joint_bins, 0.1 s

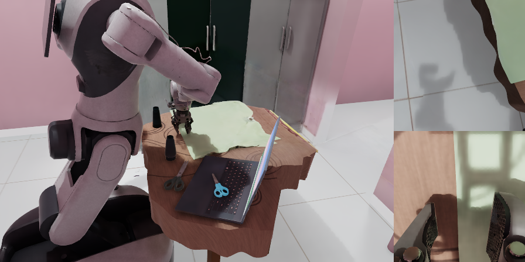R joints -29 -92 -16 -67 -32 3 56, 277 115 17, 3 18 -98, 98 -17 -1, 39. L joints 124 -48 -124 -100 45 -40 -21, 339 476 225, 75 -31 -58, -39 -92 -1, 121. Camera -182 -1026 754, 37 78 -51, 90 -43 0

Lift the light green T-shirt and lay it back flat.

128 128 128 128 128 128 128 80 128 128 128 128 128 128 128 255
